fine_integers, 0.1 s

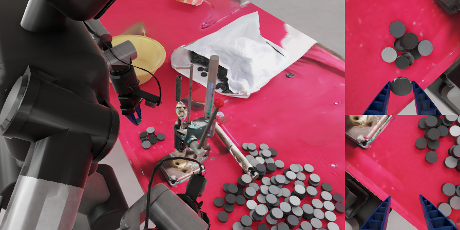R 200 -270 115, 33 28 -90, 64 -77 0, 46. L 224 184 88, 15 -15 -98, -70 -71 0, 33. Camera 5 -554 863, 32 63 -70, 89 -45 0
20050,-26991,11513,-27441,-9961,-6307,4572,22418,18383,8790,28165,-11594,3014,3314

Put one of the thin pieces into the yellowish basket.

20051,-26991,11528,-27443,-9967,-6290,4527,22981,18741,9107,28139,-11724,3015,2197
